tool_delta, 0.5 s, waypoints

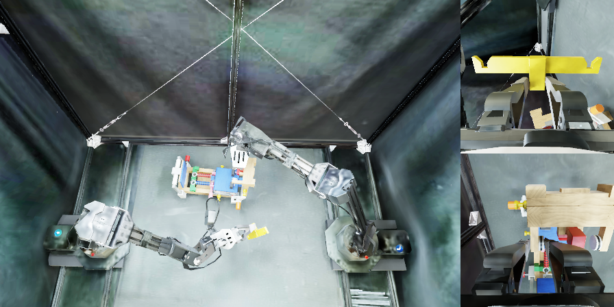R 56 1052 487, -1 100 0, -10 0 -99, 17. L 105 1068 239, 84 22 50, -28 96 4, 21. Camera 1236, 3 90 44, 100 -3 0

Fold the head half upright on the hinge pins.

R500500500500500500484 L427505516500456515487
